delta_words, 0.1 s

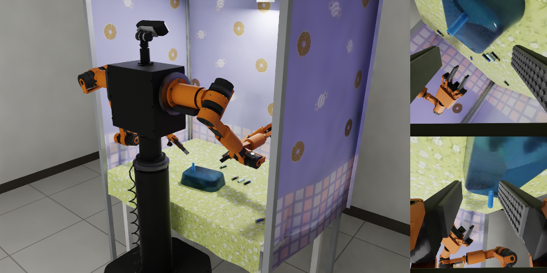R 101 789 1817, -69 67 29, -30 11 -95, 39. L -111 802 1939, 66 50 -56, 20 60 78, 71. Camera 938, 0 34 94, 100 0 0

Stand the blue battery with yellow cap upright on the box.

R right 56 up 21 near 4 tipnear 2 tipright 8 open 2 L up 1 away 2 tipaway 0 open 2
